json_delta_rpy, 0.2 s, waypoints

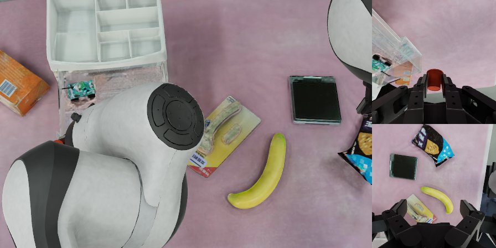R 329 -256 309, 0 -1 -100, -100 -1 0, 85. L 299 201 224, 28 55 -79, -91 42 -3, 22. Camera 5 30 860, 45 -4 -89, -9 -100 0

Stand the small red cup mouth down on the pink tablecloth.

{"left": {"position": {"x": -23.0, "y": 9.7, "z": -5.9}, "rotation": {"roll": 0.3, "pitch": -2.0, "yaw": 10.9}, "grip": 0.00}}
